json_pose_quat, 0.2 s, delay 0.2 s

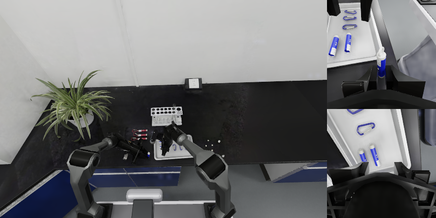R 339 -44 87, 10 16 -98, -96 26 -6, 46. L 295 71 44, -17 -75 -65, -98 16 6, 12. Camera -56 -58 921, 63 2 -77, 0 -100 -3
{"right": {"position": [0.339, -0.044, 0.087], "rotation": [0.089, -0.606, 0.790, 0.030], "gripper": 0.046}, "left": {"position": [0.295, 0.071, 0.044], "rotation": [0.339, 0.596, -0.683, 0.250], "gripper": 0.012}}

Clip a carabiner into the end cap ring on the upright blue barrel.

{"right": {"position": [0.363, -0.091, 0.066], "rotation": [0.064, -0.707, 0.704, -0.009], "gripper": 0.057}, "left": {"gripper": 0.000}}
